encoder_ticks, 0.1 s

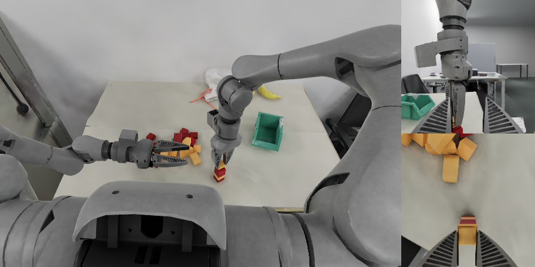R joints 30 -33 -131 -105 152 -49 -39, 419 -117 107, 0 1 -100, 53 -85 0, 28. L joints 9 57 138 -85 -82 -61 -53, 382 17 200, -1 -100 1, -100 1 -1, 51. Camera -86 -37 821, 67 0 -74, 4 -100 3
2386,1676,562,857,3772,1487,1605,28,2148,2692,3621,1076,1120,1351,1447,51

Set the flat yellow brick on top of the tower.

2385,1675,561,858,3770,1485,1607,0,2148,2692,3621,1076,1120,1352,1447,52
